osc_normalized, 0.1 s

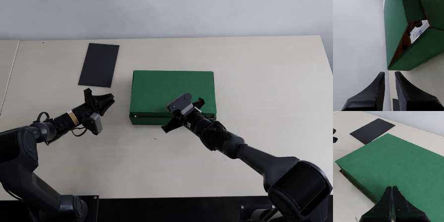R 349 2 141, 62 52 -59, 66 -75 2, 0. L 372 224 134, 66 -71 -26, -34 3 -94, 15. Camera 9 -2 911, 39 3 -92, 5 -100 -1

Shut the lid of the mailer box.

[-0.003, 0.000, -0.023, -0.006, 0.012, -0.002, 1.00, 0.000, 0.000, 0.000, -0.003, 0.002, -0.002, 0.67]
